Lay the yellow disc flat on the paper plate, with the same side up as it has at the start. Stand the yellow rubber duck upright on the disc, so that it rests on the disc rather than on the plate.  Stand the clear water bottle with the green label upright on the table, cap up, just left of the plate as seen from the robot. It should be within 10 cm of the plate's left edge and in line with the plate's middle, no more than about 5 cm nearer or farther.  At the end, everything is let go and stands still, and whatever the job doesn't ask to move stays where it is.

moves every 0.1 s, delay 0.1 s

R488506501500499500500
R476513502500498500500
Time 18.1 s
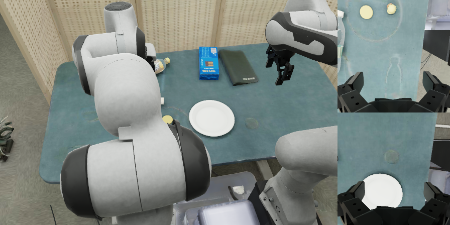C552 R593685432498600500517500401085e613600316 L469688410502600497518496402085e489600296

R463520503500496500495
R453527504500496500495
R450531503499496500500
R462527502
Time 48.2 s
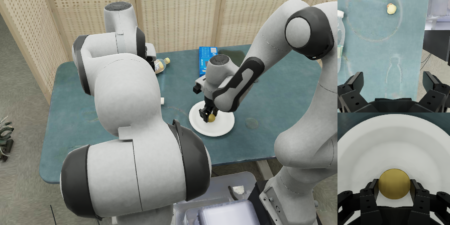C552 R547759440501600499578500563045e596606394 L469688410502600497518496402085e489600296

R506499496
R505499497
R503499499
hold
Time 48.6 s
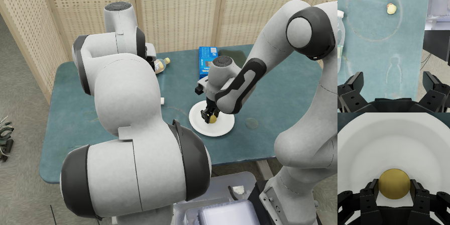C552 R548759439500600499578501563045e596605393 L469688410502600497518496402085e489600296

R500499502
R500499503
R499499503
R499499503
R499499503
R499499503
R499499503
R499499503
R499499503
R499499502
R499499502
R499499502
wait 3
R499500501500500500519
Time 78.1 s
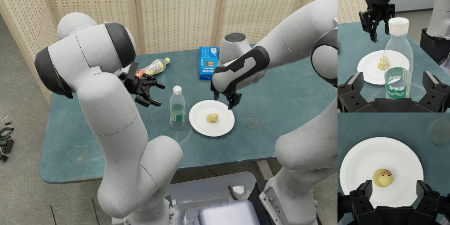C552 R557733439503600499569497428064e597593362 L495719438592537486484501401085e455607369

R500499503 L496502493
R499499503 L496502493
R499500503 L497502494
R499500502 L497502494
R499500502 L497502494
R499500502 L497502494
R499500502 L497502494
R499500502 L497501495
R499500502 L499500497
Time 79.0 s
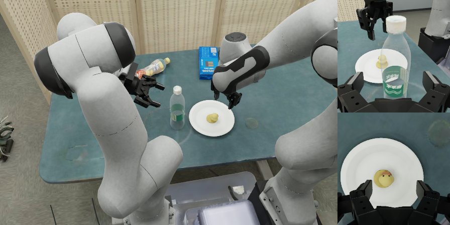C552 R557732439503600500569497428064e597593362 L494720437592537485484500401085e455607369

R499500502
R499500502
R499500502
R499501502
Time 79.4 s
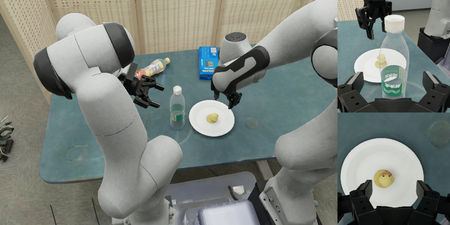C552 R557732440503600500569498428064e597593362 L494720436591537485484499401085e455607368

R499501501
hold
hold
hold
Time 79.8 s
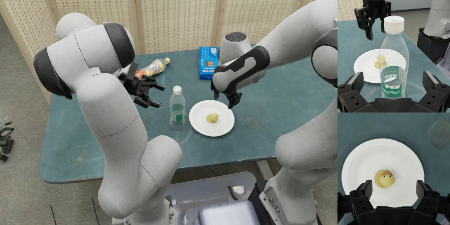C552 R557732440503600500569498428064e597593362 L494720436591538484483499401085e455607368

hold
hold
hold
hold
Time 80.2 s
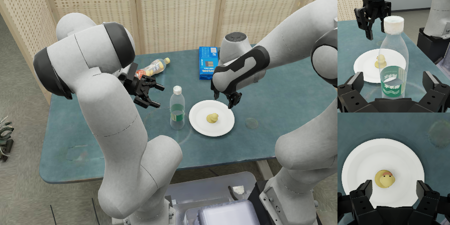C552 R557732440503600500569498428064e597593362 L494720436591538484483499401085e455607368

hold
hold
hold
hold
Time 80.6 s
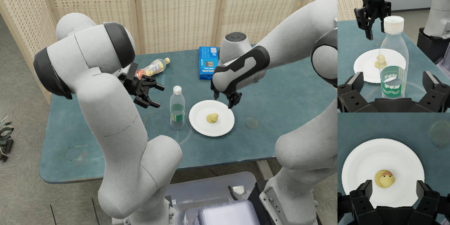C552 R557732440503600500569498428064e597593362 L494720436591538484483499401085e455607368

hold
hold
hold
hold
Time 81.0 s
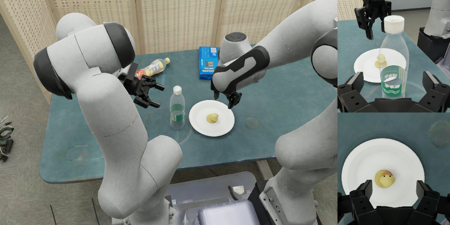C552 R557733440503600500569498428064e597593362 L494720436591538485484499401085e455607368

done
